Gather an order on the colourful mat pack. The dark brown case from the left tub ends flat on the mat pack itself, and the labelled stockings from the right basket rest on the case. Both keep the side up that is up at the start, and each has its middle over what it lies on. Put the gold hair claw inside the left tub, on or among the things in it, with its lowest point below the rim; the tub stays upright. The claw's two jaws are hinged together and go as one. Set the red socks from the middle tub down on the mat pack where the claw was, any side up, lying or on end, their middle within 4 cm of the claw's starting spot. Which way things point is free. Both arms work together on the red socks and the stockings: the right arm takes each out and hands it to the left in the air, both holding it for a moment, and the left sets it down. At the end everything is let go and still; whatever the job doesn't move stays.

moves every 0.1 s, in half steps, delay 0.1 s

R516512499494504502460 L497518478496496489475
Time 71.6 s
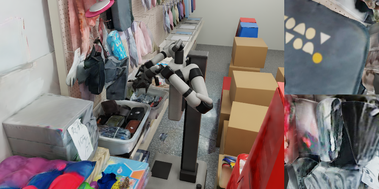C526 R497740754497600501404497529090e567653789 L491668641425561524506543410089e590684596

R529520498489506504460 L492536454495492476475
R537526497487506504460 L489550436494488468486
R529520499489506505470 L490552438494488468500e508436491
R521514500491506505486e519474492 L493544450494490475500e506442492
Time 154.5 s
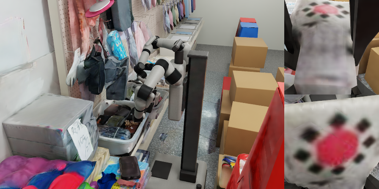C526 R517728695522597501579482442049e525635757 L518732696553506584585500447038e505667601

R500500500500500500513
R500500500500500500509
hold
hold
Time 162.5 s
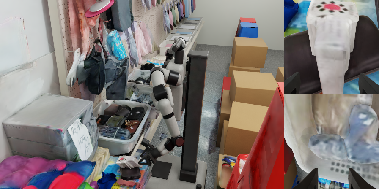C526 R566743868522590537403515521030e577643785 L497760568419557516519500598059e526660588

R491502499 L504462501
R489500499 L505468496
R489500499 L504476499
R491500499 L505482503
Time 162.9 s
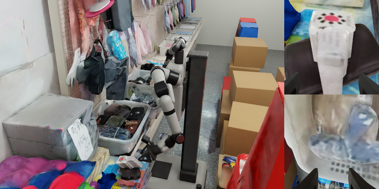C526 R566743868522590537403515521030e577643785 L497754568418555516520500598059e528655588

R491502499 L505484503
R491502499 L507486502
R491502499 L507486502
R491500499 L507486502
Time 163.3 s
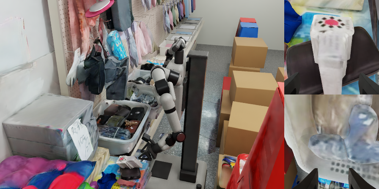C526 R566743868522590537403515521030e577643785 L497751568418555516520501598059e528653588

R489500499 L505490503
R491500499 L504494501
R491500499 L503498503
R493502498 L503498503
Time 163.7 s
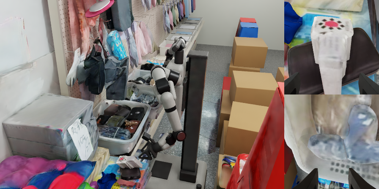C526 R565743868522591536403515521030e577643785 L498750567418555517520501598059e529651588

R494502500 L503498503
R494502500 L503498503
R491500499 L503500503
R491502497
R494500500
R496502499
R493500498
R493500498
R496502499
R496502499
R494500500
R493502498
R504510505502510506494
R515516514505520511494
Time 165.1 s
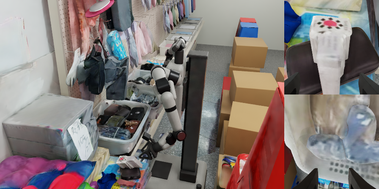C526 R565743868521591536403514522029e577644786 L498750568419556517520500598059e529651588

R528522523510526514488
R537524526512530513488
R539524526512532513489
R544524526512534513492
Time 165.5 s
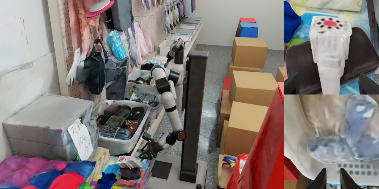C526 R568748872519590539408503539012e576647787 L498750568419556517520500598059e529651588

R542524527513532515494
R542524527513532515495
R541526525512532513500
R539526526510532514500
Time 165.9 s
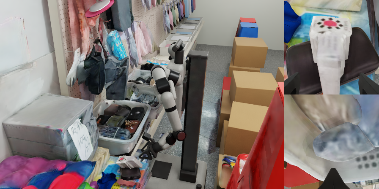C526 R576752878519588543420489559000e575653788 L498750568419556517520500598059e529651588

R526530517507522510500
R518530511504514505504
R510530505502506501500
R504528505
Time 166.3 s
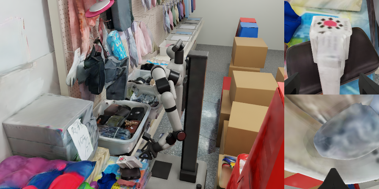C526 R582756882521587545430481569000e573659790 L498750568419556517520500598059e529651588

R501530502
R499530502
R493522498
R486512496
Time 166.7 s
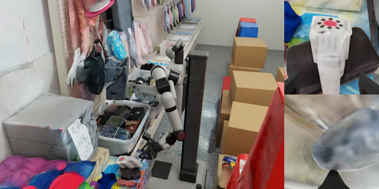C526 R583760883521586546431480569000e570665790 L498750568419556517520500598059e529651588

R482504497
R480506496
R478506496
R479506494
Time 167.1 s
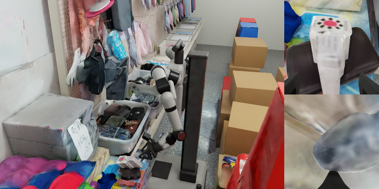C526 R581760883521586546431480569000e570665790 L498750568419556517520500598059e529651588

R483494493
R489482491
R486464481493492498500
R487448477492488494500
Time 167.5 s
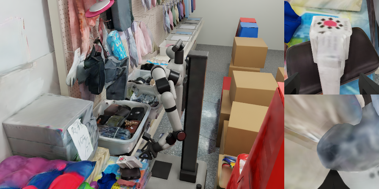C526 R577759881519587545429481568000e570662790 L498750568419556517520500598059e529651588

R475434474491482492500
R470430471491480490500
R467432466491478490500
R467434466491476490500
